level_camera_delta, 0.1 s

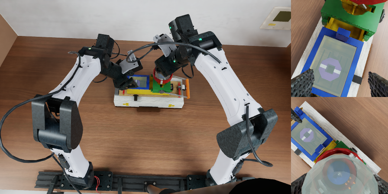R 85 581 430, -30 88 37, 76 -1 65, 63. L -36 665 416, 64 76 12, 29 -10 -95, 60. Camera 836, 2 89 45, 100 -2 0

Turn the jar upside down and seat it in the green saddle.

R501489500502500500459 L500500500500500500501
